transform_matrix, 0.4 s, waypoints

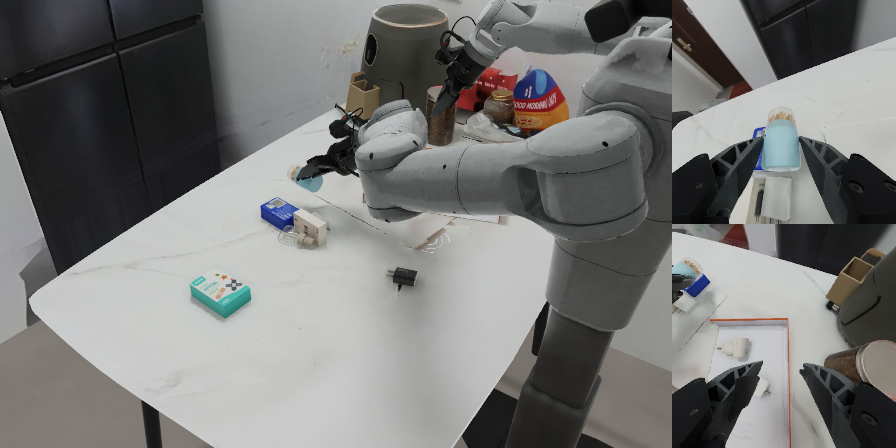R 483 -376 166, 47 17 -87, 34 -94 0, 52. L 612 -39 94, 76 16 -63, -9 -94 -34, 44. Camera -123 860 817, 48 -65 -59, -80 -59 0
right matrix: 0.815 0.336 0.471 0.483 0.291 -0.942 0.168 -0.376 0.500 0.000 -0.866 0.166; gripper: 0.052
left matrix: 0.638 -0.090 0.764 0.612 -0.318 -0.935 0.155 -0.039 0.701 -0.342 -0.626 0.094; gripper: 0.044

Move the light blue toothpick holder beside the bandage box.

right matrix: 0.815 0.336 0.471 0.483 0.290 -0.942 0.170 -0.376 0.501 -0.001 -0.865 0.166; gripper: 0.053
left matrix: 0.478 -0.428 0.767 0.580 -0.528 -0.838 -0.138 0.018 0.702 -0.339 -0.627 0.096; gripper: 0.026
